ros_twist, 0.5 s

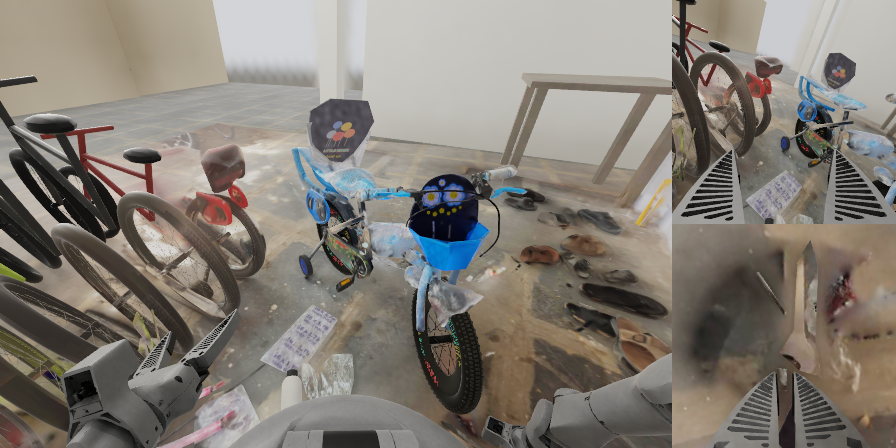R 268 -427 16, 0 0 -100, 78 -63 0, 19. L 345 263 569, 95 1 -33, 12 -94 32, 119. Base. Camera 40 25 998, 83 0 -56, -1 -100 0

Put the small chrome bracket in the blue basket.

right_twist: {linear: {x: -0.004, y: 0.001, z: -0.003}, angular: {x: 0.00, y: 0.01, z: 0.00}}
right_gripper: {position: 0.006}
left_twist: {linear: {x: 0.000, y: 0.000, z: 0.000}, angular: {x: 0.00, y: 0.00, z: 0.00}}
left_gripper: {position: 0.119}
cmd_vel: {linear: {x: 0.000, y: 0.000}, angular: {z: 0.000}}
